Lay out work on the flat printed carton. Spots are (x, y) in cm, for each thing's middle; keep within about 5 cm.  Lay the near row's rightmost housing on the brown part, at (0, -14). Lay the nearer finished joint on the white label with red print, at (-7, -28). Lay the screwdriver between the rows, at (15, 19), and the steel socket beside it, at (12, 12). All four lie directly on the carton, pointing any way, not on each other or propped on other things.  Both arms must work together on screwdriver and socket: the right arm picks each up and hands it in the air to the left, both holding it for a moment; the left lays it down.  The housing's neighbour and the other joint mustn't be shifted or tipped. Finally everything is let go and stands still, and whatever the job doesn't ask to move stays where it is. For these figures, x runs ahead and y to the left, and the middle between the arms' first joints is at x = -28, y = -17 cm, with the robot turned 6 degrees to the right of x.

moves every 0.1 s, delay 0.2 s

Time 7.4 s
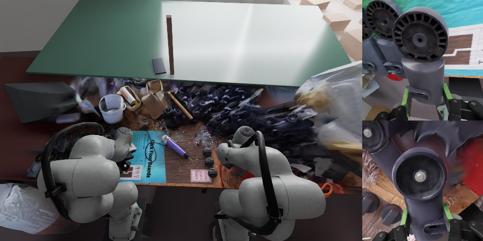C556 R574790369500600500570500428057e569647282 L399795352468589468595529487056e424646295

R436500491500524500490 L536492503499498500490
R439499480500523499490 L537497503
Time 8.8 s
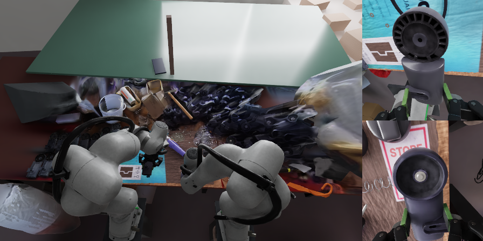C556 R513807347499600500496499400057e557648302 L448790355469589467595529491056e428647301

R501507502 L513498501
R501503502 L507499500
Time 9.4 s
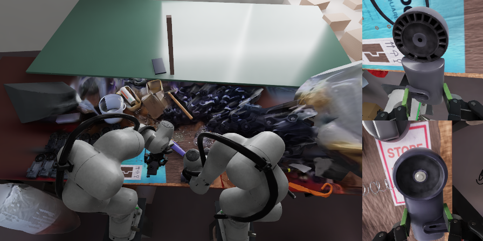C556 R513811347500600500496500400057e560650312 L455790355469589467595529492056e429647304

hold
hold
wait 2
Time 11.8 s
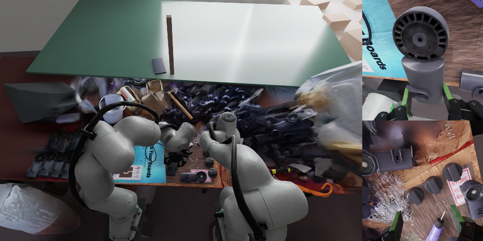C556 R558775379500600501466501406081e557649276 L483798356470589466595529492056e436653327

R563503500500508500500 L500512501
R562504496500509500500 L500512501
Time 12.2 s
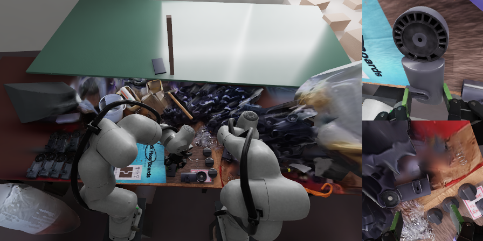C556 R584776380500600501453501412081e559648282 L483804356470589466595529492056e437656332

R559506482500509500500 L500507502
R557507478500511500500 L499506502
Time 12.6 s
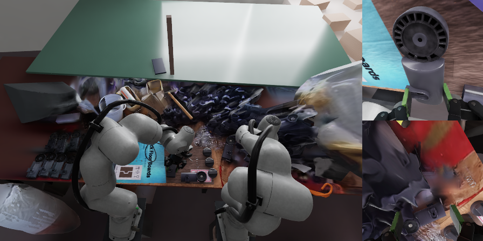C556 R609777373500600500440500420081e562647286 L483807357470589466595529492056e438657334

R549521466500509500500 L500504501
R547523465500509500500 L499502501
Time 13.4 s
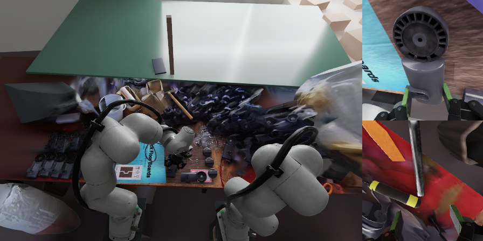C556 R647794343500600500421500438081e580646296 L482808357470589467595529492056e438658335

R508505495
R503501498
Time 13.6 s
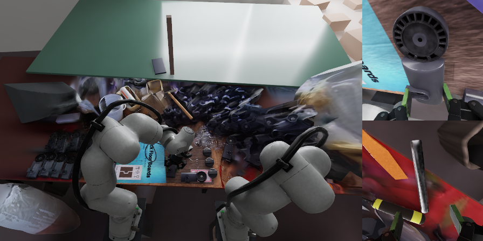C556 R653798337500600500419500441081e585647298 L482808357469589467595530492056e438658335

hold
hold
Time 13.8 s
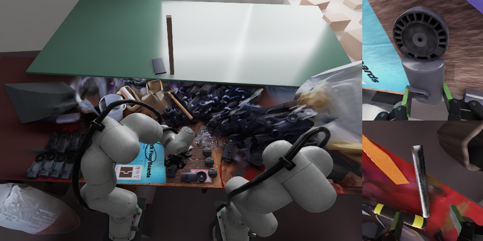C556 R654799336500600500419500441081e587647299 L482808357469589467595530492056e438658335

hold
R500509500500499501462 L500500500500499500521
R501517499500499501462 L500500500500499500521
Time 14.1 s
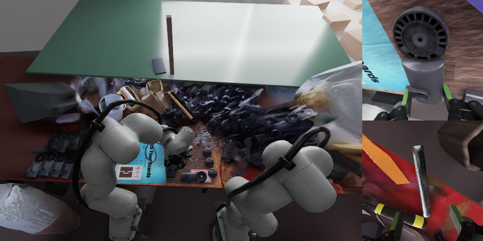C556 R654799336500600500419500441081e587647299 L482808357469589467595530492056e438658335

R503524500501500500465 L501491500499500500521
R504524500501500499475 L501482499499500500514
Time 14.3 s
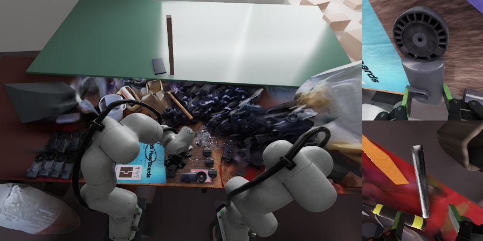C556 R654801336500600499419499441072e589648300 L482808357469589467595530492059e438658335

R502519500500500500485 L500464499
R501516500500500500494 L499453499
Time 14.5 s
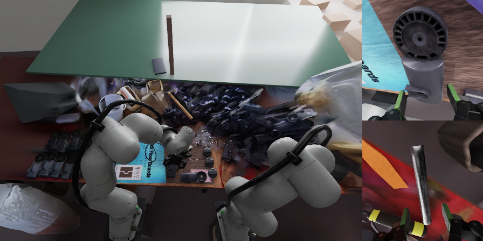C556 R654806336500600500419500441053e593649303 L483807357470589467595530492075e438657334

R502513501 L499450498
R501513501 L499453498
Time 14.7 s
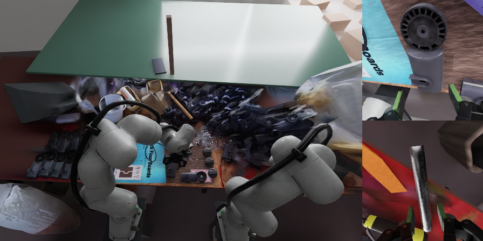C556 R654809336500600500419500441042e597651305 L483799357469589467595530492077e437654328

R500510501 L499466498
R501507501 L499475499
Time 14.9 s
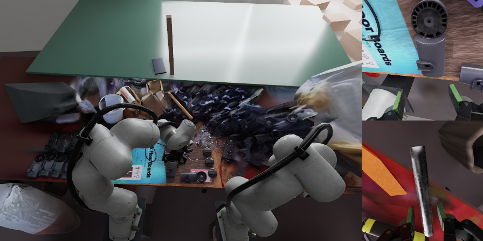C556 R654812336500600500419500441042e600652306 L483789357469589467595530492077e435651320

R501504501 L500490498
R501502501 L500497499
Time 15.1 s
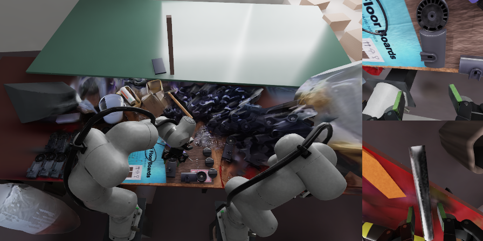C556 R654814336500600500419500441042e602653308 L483782357469589467595530492077e434649315

hold
hold
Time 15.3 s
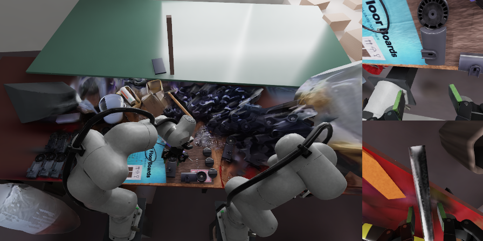C556 R654814336500600500419500441042e602653308 L483781357469589467595530492077e433649313

hold
hold
R500501500500500500460
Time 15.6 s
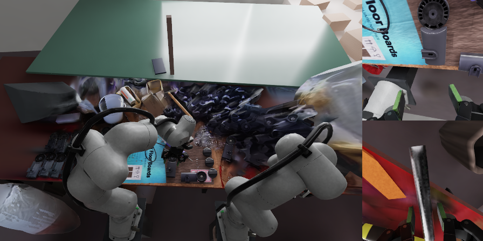C556 R654814336500600500419500441042e602653308 L482781357469589466595530492077e433649313

R500501500500500500460
R500500500500500500462
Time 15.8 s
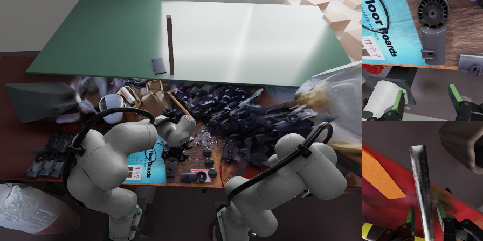C556 R654814336500600500419500441040e602653308 L482781357469589466595530492077e433649313

R501500500500500500472
R500500500500500500478
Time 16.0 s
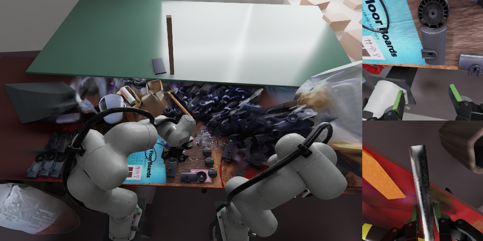C556 R654814336500600500419500441025e602653308 L482781357469589466595530492077e433649313

R500500500500500500478
R500488500500500500478 L500500500500500500482
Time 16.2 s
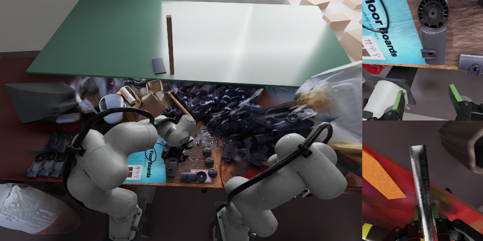C556 R654814336500600500419500441022e602653308 L482781357469589466595530492077e433649313

R500476500 L500500500500500500482
R499454500502495501490 L500500500500500500485
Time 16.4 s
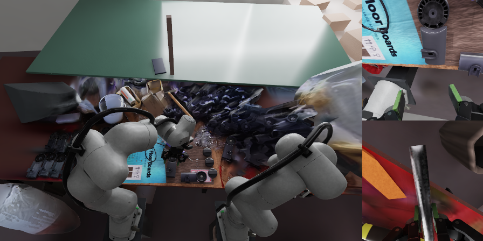C556 R655814336500600500419500441022e601653308 L482781357469589466595530492075e433649313

R498442499505490501490 L500500500500500500495
R495438503509484502490
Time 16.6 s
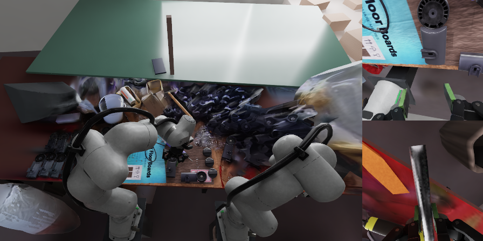C556 R655808336500600501420501440022e596651304 L482781357469589466595530492061e433649313

R491442507511479503490
R479455524512478504490
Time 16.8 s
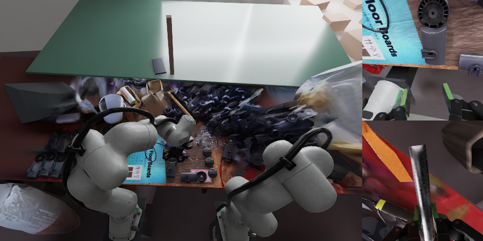C556 R655795337500600505426503432022e584647297 L482781357469589466595530492058e433649313

R471463538512479503490
R462477550510481502490
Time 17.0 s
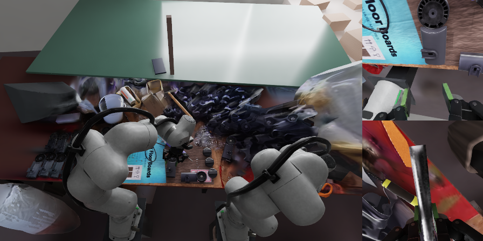C556 R653784339496599513438508422022e573646289 L482781357469589466595530492058e433649313

R462483550509482502490
R459488549509482503490
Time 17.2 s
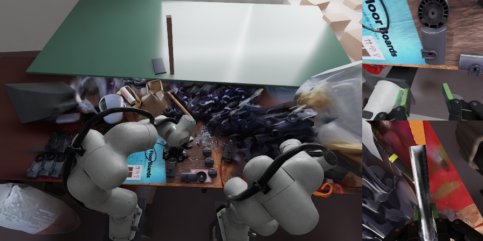C556 R646777349492598520451514414022e568646284 L482781357469589466595530492058e433649313

R458487549511481503490
R454488546511481502490
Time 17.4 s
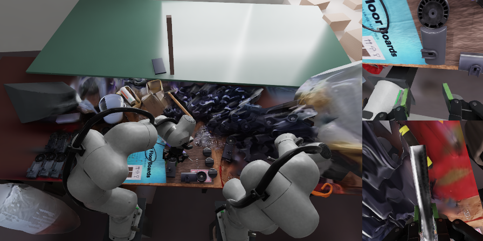C556 R638774359488596525463519409022e567647282 L482781357469589466595530492058e433649313

R451490542511481502490
R448492537511481502490
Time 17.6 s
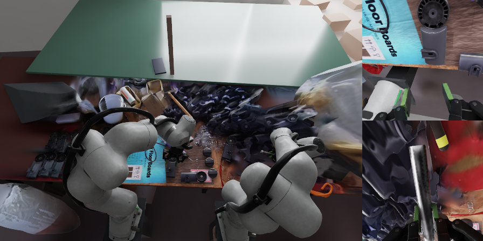C556 R629771370482594530477526406022e568647281 L482781357469589466595530492058e433649313

R446492535511481503490
R444493530510481502490 L502496506501500495500
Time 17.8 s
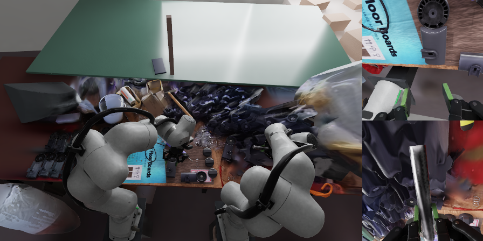C556 R618770379476591534490533406022e569647280 L482781357469589466595530492058e433649313

R442494528510481502490 L504493513501501490500
R441496522511480503490 L505486525503501482500
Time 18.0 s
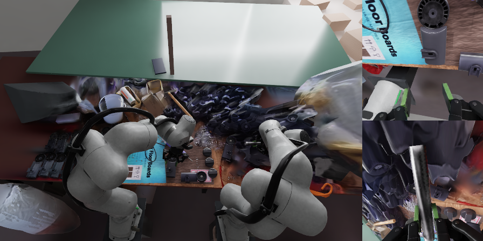C556 R607768386470588537504540408022e570647280 L483781357470589466595529492058e433649313

R440497518512478503490 L506484530503501478500
R439498512512478503490 L507482534504500474500
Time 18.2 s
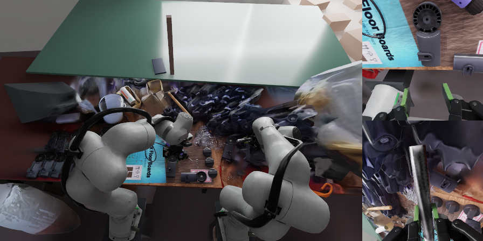C556 R594767391463585538517546413022e571647280 L484779361479592467598520491058e432648310

R437498510512479503490 L508482534503501474500
R435499505511480503490 L510481535503501473500
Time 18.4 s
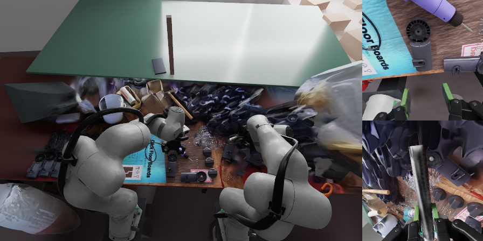C556 R581766395455581538530554421022e573647281 L486775368495595469600503491058e430647307

R435500502510481502490 L510481535503501473500
R435500498509482502490 L510480536504501473500
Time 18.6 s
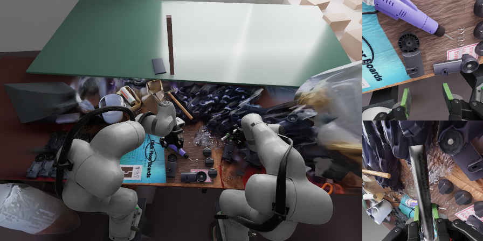C556 R567766397447576537541561432022e574647281 L488771376513595471598483491058e428647305

R435499497509483502490 L510481536504501473500
R436501495509484502490 L511481536503501473500
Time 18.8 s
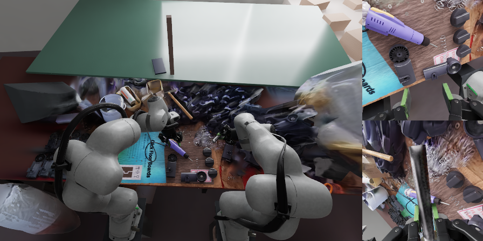C556 R553766397441573534549566443022e574646283 L490767383531591473593465489058e427647306

R436501494509485502490 L510480537502501473500
R439502492508485501490 L512483533503501474500
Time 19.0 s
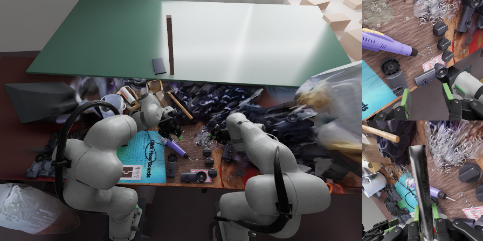C556 R540765396436570531555570455022e574646285 L493763391548584475584448488058e426647310

R442501492508485501490 L514486529503502474500
R457500495506489501490 L522498518502501482500
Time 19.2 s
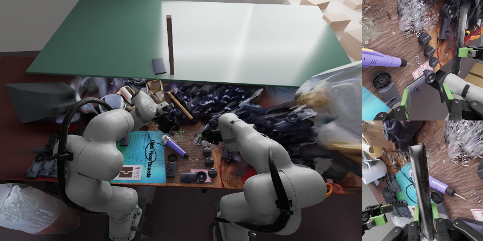C556 R526766394431567527559574466022e573646287 L495759398564573476572432486058e425648316

R471501497504493501490 L527507512501500490500
R489500499502497501490 L534517500
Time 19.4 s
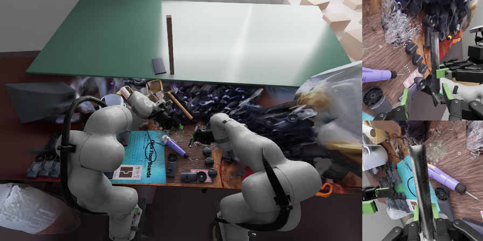C556 R514766392428566523561576477022e571646290 L498757403575561476559421485058e424650322

R496499500 L535522494
L527521493
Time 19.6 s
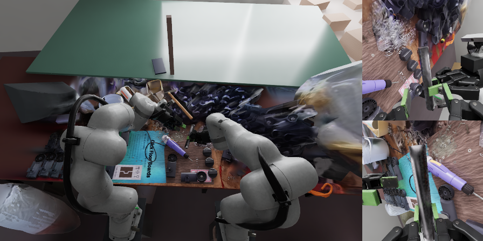C556 R510766392427565522562576481022e571646292 L504759405578557476555418484058e425651327

L521517495
L510508499
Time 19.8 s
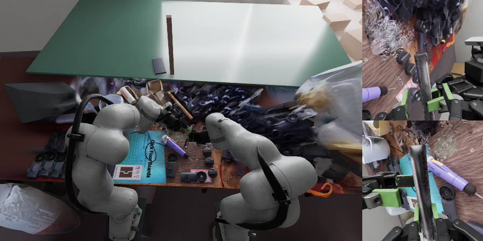C556 R509766392427564522561577481022e570646292 L511763403578557476555418484058e427653329

L503503501
L499499502
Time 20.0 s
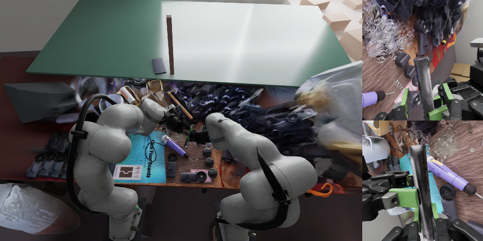C556 R509766392427564522561577481022e570646292 L515766402579557476555418484058e428653331

hold
hold
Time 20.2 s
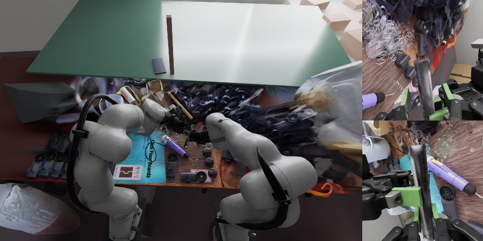C556 R509766392426564522561577481022e570646292 L515766402579557476555418484058e429654331

hold
hold
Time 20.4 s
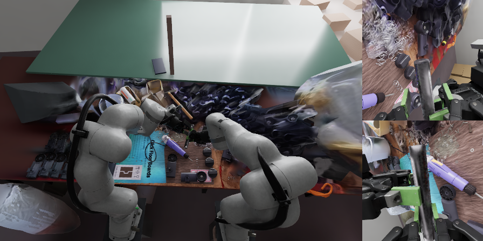C556 R509766392426564522561577481022e570646292 L515766402579557476555418484058e429654331

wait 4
L500500500500500500460
L500500500500500500460
L500500500500500500460
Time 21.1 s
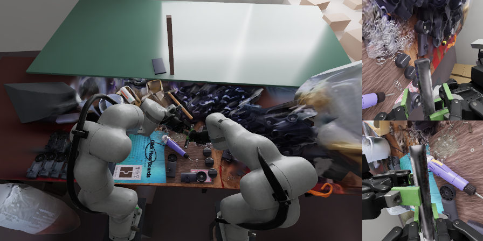C556 R509766392426564522561577481022e570646292 L515766402579557476555418484056e429654331

L500500500500500500460
L500500500500500500466
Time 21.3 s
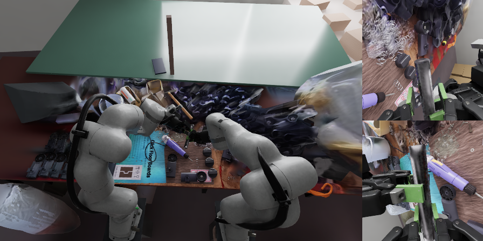C556 R509766392426564522561577481022e570646292 L515766402579557476555418484039e429654331

L500500500500500500476
L500500500500500500477
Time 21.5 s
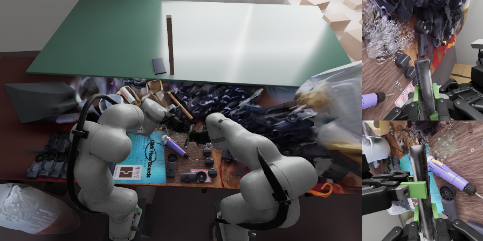C556 R509766392426564522561577481022e570646292 L515766402578557476555418484024e429654331

L500500500500500500477
L500500500500500500477
